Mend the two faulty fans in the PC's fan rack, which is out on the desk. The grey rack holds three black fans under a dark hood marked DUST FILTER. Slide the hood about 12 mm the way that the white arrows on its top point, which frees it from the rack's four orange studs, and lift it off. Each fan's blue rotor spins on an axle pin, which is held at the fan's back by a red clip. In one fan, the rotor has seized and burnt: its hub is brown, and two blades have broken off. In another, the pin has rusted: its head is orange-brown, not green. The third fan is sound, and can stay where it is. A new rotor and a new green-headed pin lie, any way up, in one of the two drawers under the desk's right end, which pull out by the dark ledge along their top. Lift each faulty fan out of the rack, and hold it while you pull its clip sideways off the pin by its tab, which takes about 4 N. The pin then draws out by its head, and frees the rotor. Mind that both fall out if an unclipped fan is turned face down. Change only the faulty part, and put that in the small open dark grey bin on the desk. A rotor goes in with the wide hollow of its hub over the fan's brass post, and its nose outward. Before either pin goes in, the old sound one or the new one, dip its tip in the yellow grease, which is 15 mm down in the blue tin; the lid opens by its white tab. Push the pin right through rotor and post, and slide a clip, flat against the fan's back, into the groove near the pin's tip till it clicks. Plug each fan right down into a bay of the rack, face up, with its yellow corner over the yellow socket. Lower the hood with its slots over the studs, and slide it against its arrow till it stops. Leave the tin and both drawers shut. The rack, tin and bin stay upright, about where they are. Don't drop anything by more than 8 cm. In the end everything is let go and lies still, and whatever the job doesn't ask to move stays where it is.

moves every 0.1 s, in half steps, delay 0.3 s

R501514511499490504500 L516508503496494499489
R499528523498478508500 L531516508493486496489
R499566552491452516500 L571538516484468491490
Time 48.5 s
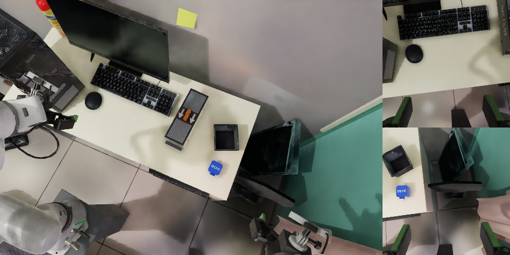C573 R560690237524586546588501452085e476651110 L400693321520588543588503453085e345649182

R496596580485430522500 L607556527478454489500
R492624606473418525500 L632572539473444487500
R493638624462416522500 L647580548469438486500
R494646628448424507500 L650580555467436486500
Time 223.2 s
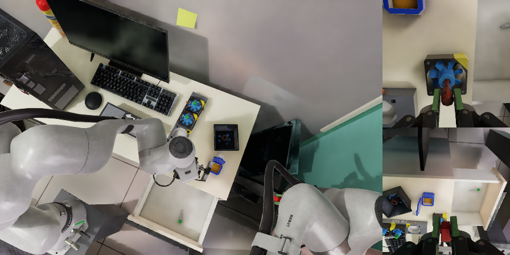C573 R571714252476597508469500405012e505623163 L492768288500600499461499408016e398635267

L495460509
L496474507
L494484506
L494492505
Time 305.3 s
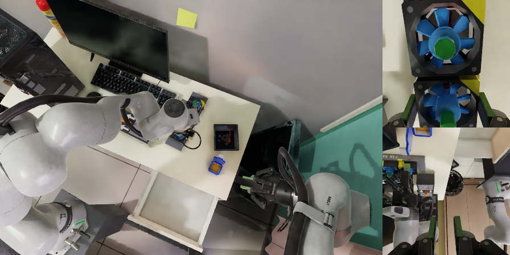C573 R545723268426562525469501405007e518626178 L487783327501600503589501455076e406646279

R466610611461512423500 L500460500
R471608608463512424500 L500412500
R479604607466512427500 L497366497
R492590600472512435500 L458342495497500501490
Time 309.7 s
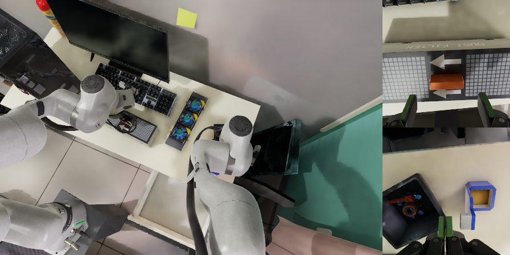C573 R536766302500600499455499411000e515635206 L428763336501600500589499455075e380626255

R474494456 L500520513
R472498456 L500512515
R472502456 L500510515
R473514460 L500510515
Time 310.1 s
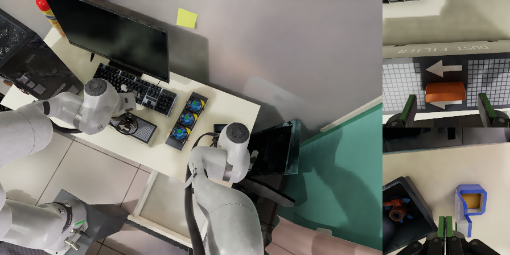C573 R534768297500600499456499410000e515634204 L428769336502600499589498454075e381627259

R476522463 L500510515
R478532470 L500510513
R482538478 L501510511
R485542489 L501506509
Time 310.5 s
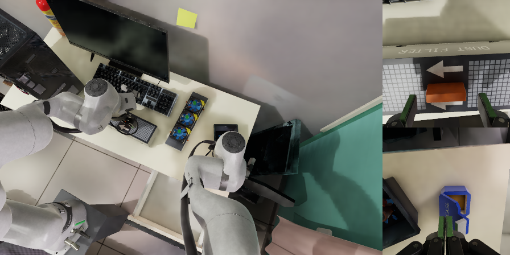C573 R530770289500600499457499410000e513632200 L428769336501600500589499454075e382628260

R489548496 L502504507
R491548503 L503500503
R493550510
R496548513 L503498499
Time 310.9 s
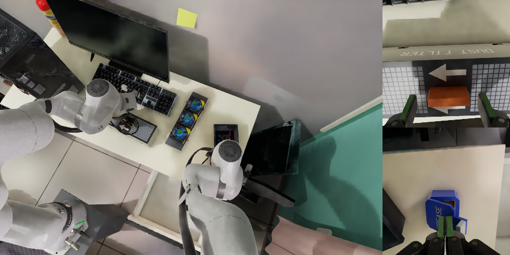C573 R529774285500600500457500410000e513632200 L427770337500600500589500455075e382628261

R497544516 L501498496
R499534516 L501498496
R499524516
R499518516
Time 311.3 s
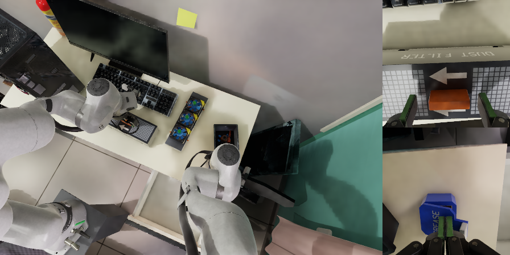C573 R528779284500600500457500410000e513633202 L428770338500600500589500455075e382628262

R501514517
R500514519
R500514519
R499514516
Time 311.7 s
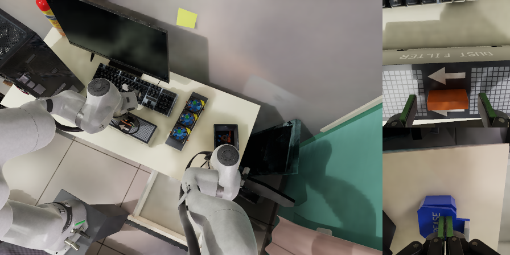C573 R528780284500600500457499410000e514633203 L428770338500600500589500455075e382628262

R500512515
R501508511
R502504507
hold
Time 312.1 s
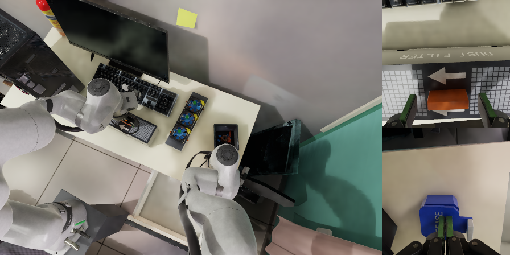C573 R527782285500600500457500410000e514634204 L428770338500600500589500455075e382628262

hold
R501498496
R501498496
R501498496
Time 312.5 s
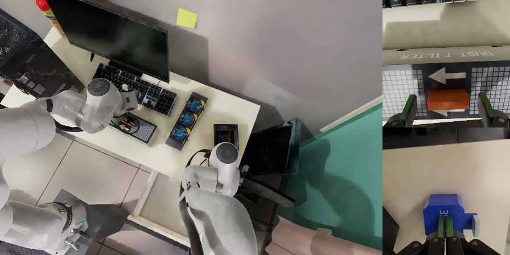C573 R528783287500600500457500410000e514635206 L428770338500600500589500455075e382628262

R499498496
R499498496
R499498496
R499498496
R499498496
R499482496 L499498497499500502460
R499468496 L499498497499500502460
R499440496 L498498499499500502460
R499416496 L500498500500500500460
R499408496 L499500502500500500460
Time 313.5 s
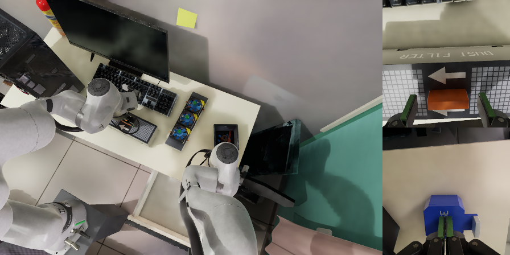C573 R528782287500600500457500410000e514634205 L428770337500600500589500455057e382628262

R497412495 L499500502500500500460
R495432494 L499500502500500500460
R494452492
R492472493 L499482502
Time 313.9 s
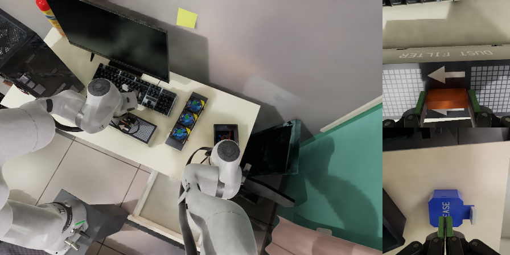C573 R528774287501600500457500410000e513632201 L428770337500600500589500455050e382628262

R492484493 L499464502
R492490493 L499418502
R492490493 L503376503
R492490493 L522348503501488498490
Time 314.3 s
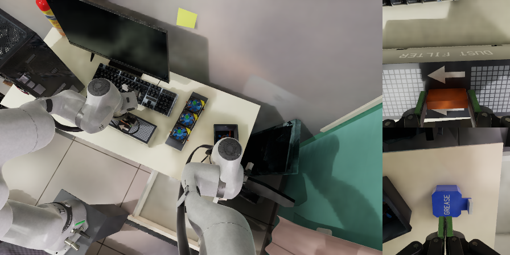C573 R529768287501600501457501410000e512630196 L428770337500600500589500455050e382628261

R492490493 L544338501501478496490
R493490496 L590380501500450494490
R492492498 L632428501500424494490
R494496498 L664476505498408493490
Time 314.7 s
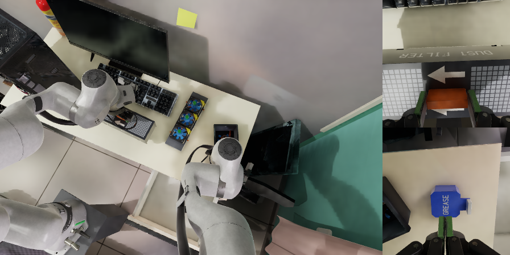C573 R529768287501600500457500410000e511630196 L427754338497600500591503458050e380625252

R494500498 L677506509494400492490
R497504497 L680520520492398493490
R499504497 L680526528492398493490
L678526532493398496490
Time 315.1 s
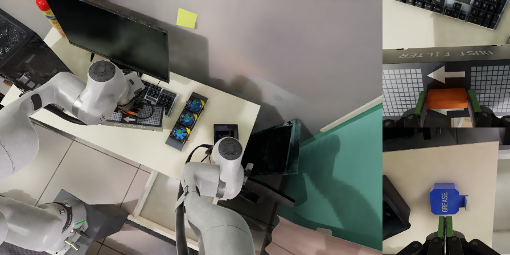C573 R528766287500600500456500410000e511629194 L445738336498600504600502502050e381625247

L680524533493398496490
L675526529493402496490
L671528528493406496490
L640552527493424496490
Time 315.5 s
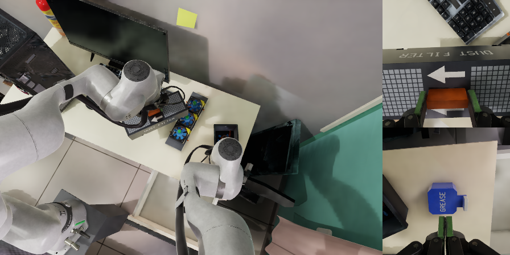C573 R527766286500600500457499410000e511629194 L466739338499600503587500549050e387628257

L611574528492442498490
L570586524494464498490
L543588522494480498490
L530570520497490497490
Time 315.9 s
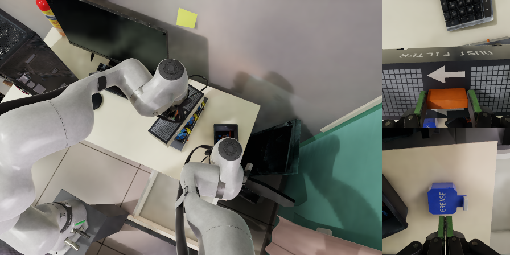C573 R527766286500600500457499410000e511629194 L487741339499600502556498583050e397635268

L524554518497496495490
L523534513
L524522512
L524518512
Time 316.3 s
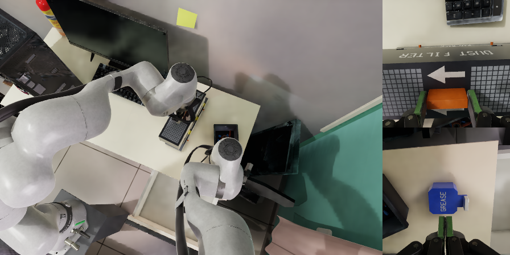C573 R527766286500600500457500410000e511629194 L492751340498600500545501589050e403640274

L524518512
L522518511
L522520509
L520518508
L517516507
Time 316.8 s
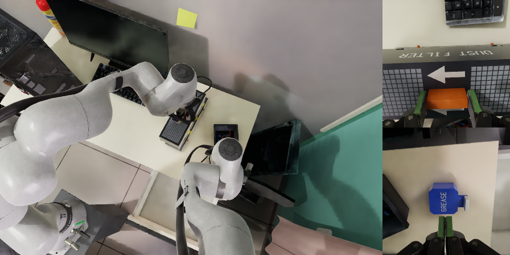C573 R528766286500600500457500410000e511629194 L492752341498600500545501589050e404641275

L511510504
L506502502
hold
L499494497
